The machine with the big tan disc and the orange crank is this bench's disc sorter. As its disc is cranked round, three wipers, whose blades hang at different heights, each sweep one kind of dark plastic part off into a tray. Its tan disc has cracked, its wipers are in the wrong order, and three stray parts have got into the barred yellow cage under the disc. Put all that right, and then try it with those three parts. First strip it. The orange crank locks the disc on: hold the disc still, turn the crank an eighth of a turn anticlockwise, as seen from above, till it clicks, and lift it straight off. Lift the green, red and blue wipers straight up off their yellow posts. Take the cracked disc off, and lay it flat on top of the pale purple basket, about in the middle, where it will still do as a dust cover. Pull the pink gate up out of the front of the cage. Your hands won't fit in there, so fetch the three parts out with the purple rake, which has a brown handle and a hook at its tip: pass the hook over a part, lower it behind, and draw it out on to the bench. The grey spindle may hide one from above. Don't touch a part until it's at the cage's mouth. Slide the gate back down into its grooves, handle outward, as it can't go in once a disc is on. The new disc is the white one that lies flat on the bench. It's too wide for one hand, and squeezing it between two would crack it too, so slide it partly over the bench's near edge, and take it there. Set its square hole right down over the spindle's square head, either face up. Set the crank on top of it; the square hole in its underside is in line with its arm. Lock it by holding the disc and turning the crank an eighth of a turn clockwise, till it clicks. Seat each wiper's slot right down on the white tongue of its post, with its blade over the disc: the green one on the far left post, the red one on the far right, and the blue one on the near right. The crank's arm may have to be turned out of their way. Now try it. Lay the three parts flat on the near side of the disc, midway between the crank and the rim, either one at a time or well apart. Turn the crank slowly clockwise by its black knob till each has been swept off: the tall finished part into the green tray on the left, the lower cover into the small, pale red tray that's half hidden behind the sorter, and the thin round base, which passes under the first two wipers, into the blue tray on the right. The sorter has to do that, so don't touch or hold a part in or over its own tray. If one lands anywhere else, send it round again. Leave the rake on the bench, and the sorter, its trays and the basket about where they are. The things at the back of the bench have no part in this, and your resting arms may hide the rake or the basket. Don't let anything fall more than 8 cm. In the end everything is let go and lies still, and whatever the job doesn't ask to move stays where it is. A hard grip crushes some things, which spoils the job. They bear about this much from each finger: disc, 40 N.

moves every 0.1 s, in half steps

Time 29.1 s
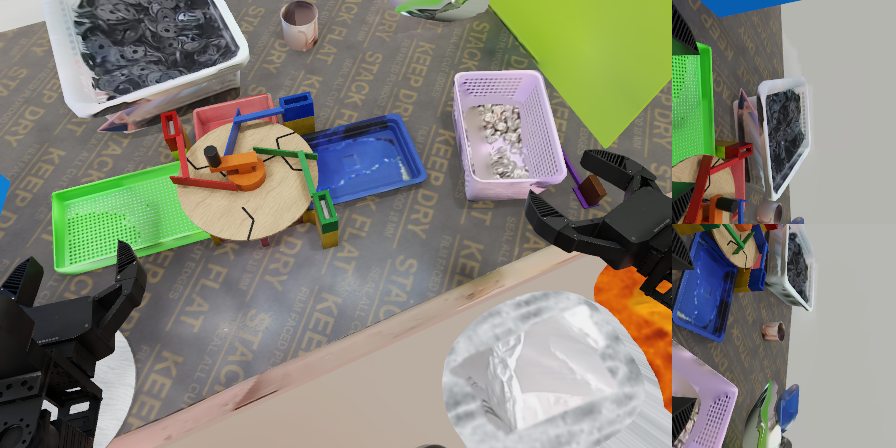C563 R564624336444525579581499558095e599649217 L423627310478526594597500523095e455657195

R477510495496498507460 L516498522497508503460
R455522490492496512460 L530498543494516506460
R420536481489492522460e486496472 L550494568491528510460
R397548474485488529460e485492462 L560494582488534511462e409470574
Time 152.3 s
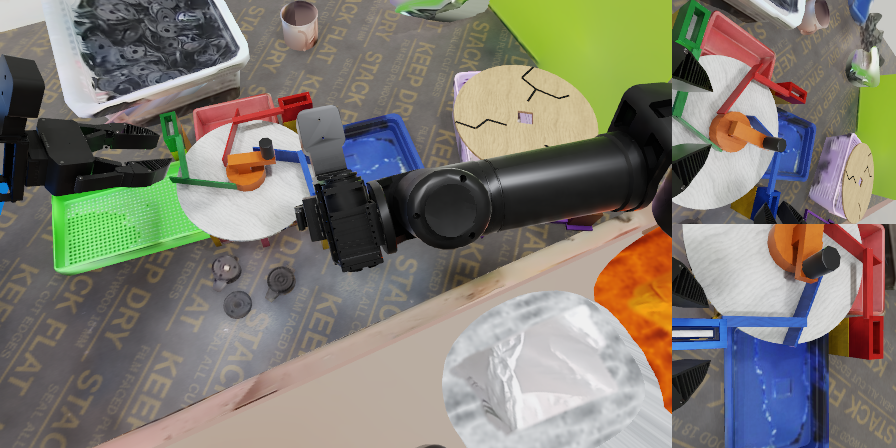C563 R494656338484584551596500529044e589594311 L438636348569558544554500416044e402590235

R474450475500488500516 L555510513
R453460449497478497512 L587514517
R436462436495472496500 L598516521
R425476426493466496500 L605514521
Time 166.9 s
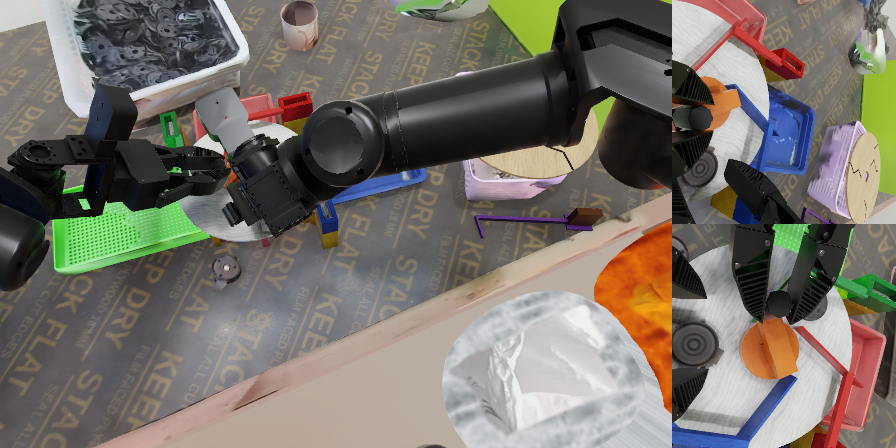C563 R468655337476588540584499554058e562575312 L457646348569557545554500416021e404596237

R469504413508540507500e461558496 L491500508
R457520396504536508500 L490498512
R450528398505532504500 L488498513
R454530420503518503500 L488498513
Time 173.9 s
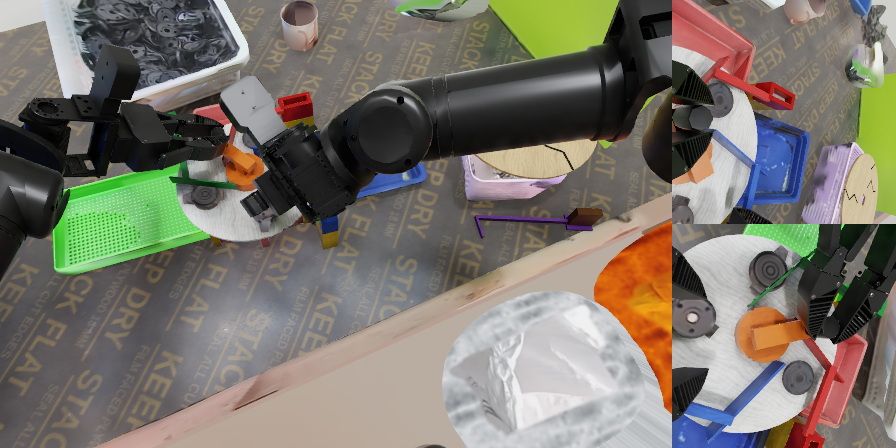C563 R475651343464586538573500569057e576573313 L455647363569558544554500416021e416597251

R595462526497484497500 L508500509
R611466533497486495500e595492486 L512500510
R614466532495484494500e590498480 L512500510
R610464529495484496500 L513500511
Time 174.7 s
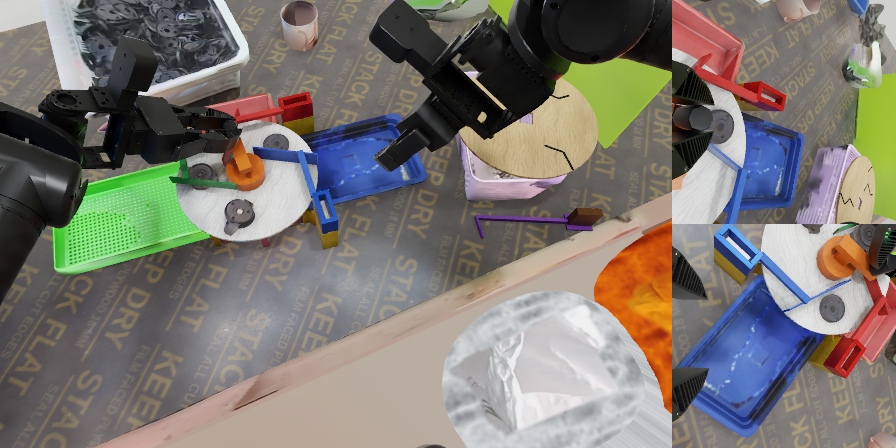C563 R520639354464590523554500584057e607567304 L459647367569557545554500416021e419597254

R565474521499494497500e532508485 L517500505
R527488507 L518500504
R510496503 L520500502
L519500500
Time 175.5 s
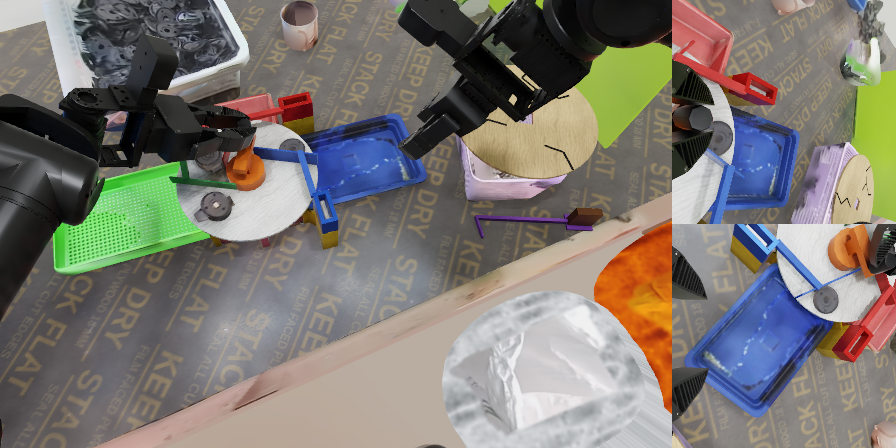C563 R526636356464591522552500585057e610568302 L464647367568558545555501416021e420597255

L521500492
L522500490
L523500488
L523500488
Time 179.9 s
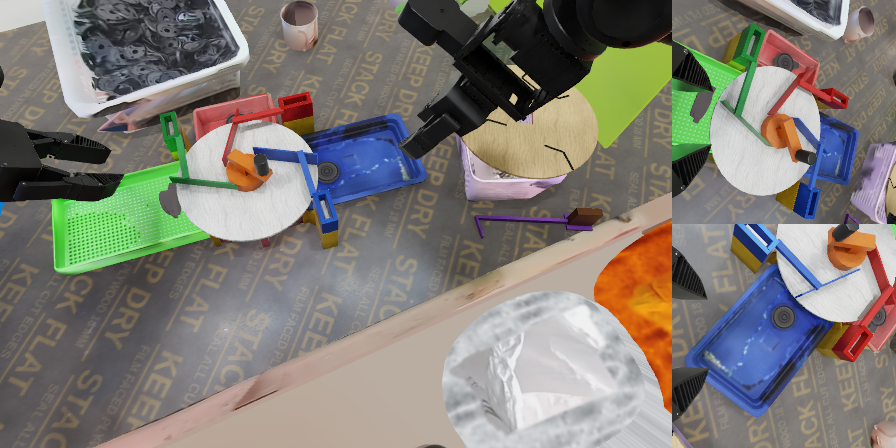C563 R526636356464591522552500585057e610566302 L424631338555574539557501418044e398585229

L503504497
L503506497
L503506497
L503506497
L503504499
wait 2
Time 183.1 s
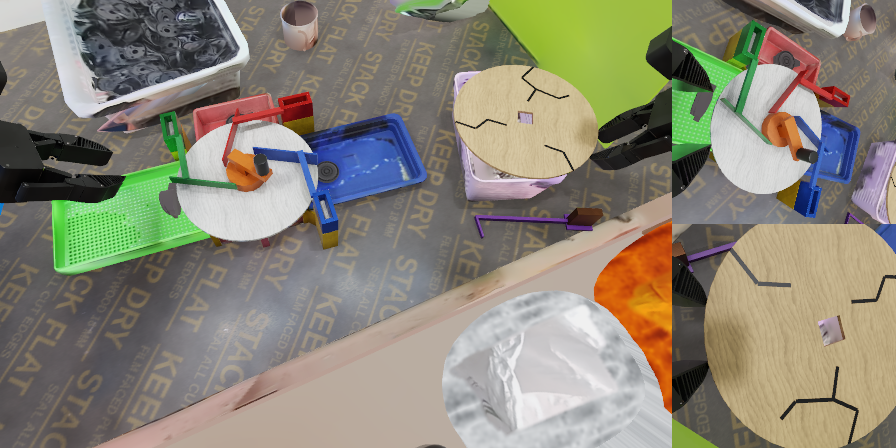C563 R605657366460590519544500590045e641582272 L425632337555574538557500418044e398585229

R481500507
R479498508
R478498510
R492494504
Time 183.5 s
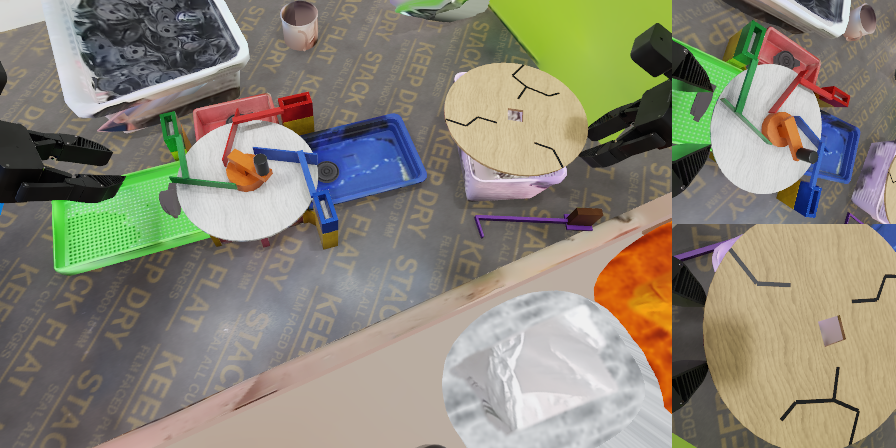C563 R601657367460590519544501590045e640582274 L425632337555574538557500418044e398585229

R508492496
R516466495
R516444497
R510428503
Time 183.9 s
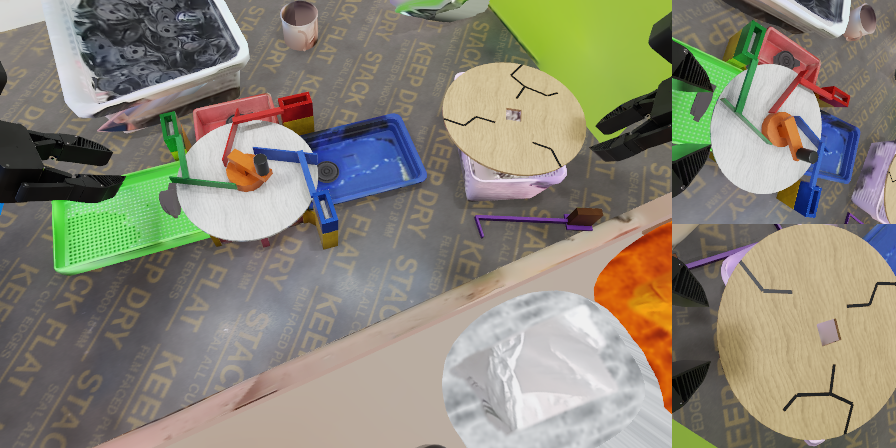C563 R603649365460590518544501590045e641581272 L425632337555574538557500418044e398585229

R508426501
R504454501
R501484503
hold
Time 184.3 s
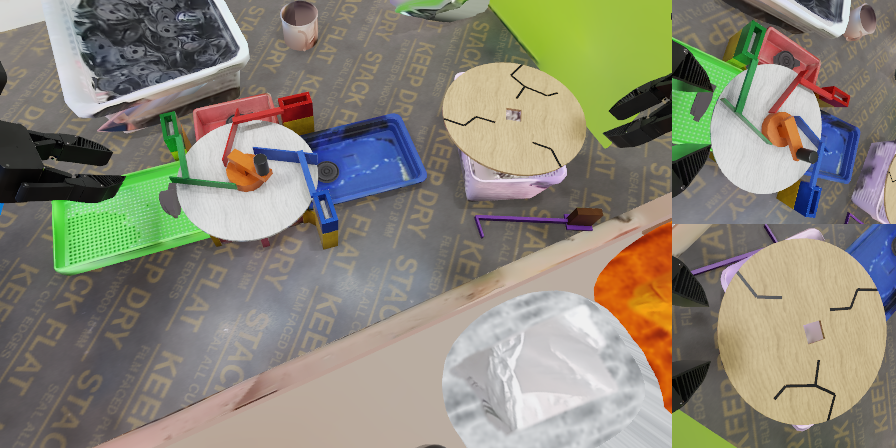C563 R603642365460590519544500590045e641580271 L425632337555574538557500418044e398585229

R504500501
R504500501
R504500501
hold
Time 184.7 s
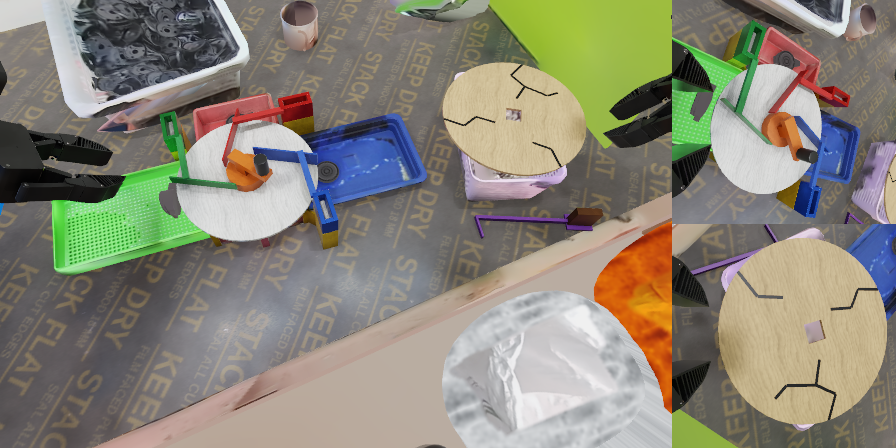C563 R604642365460590519544500590045e641580271 L425632337555574538557500418044e398585229

hold
hold
hold
hold
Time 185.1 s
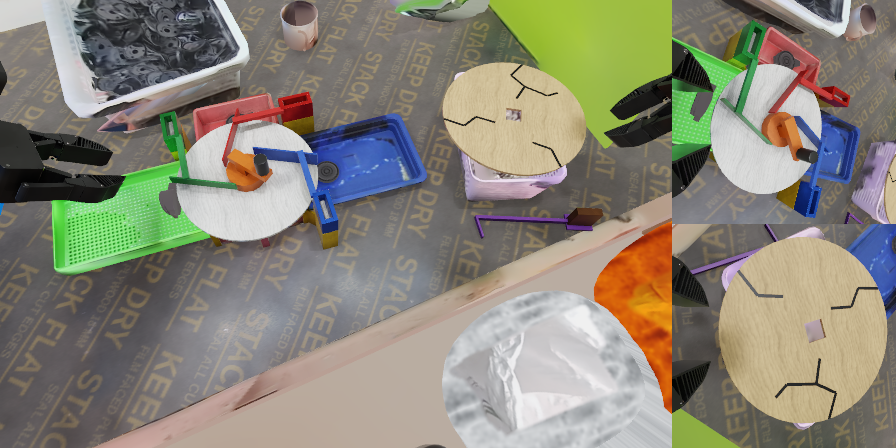C563 R604642366460590519544500590045e641580271 L425632337555574538557500418044e398585229

hold
hold
hold
hold
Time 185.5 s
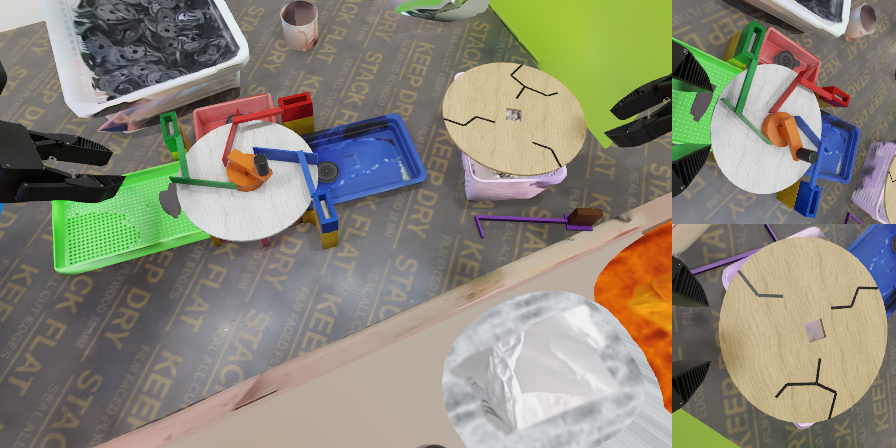C563 R604642366460590519544500590045e641580271 L425632337555574538557500418044e398585229

done
